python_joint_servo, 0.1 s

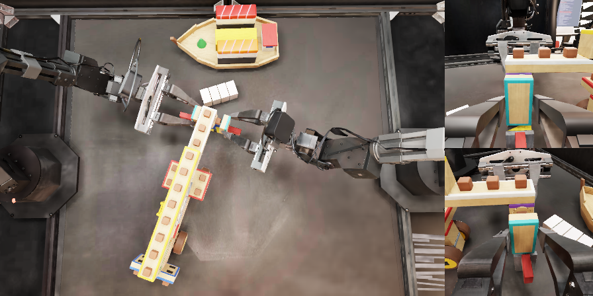R joints -4 15 48 21 -50 -11, 98 -2 104, 34 91 -25, 94 -35 0, 31. L joints 47 25 47 69 -80 -15, 127 78 94, -34 -94 -1, -94 34 -1, 31. Camera -29 15 697, 13 0 -99, -1 -100 0
right.servo_j([-0.069, 0.256, 0.832, 0.368, -0.871, -0.196])
right.gripper.move(0.031)
left.servo_j([0.818, 0.435, 0.827, 1.208, -1.405, -0.258])
left.gripper.move(0.031)

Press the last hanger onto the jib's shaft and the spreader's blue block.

right.servo_j([-0.074, 0.260, 0.824, 0.363, -0.866, -0.198])
right.gripper.move(0.000)
left.gripper.move(0.000)
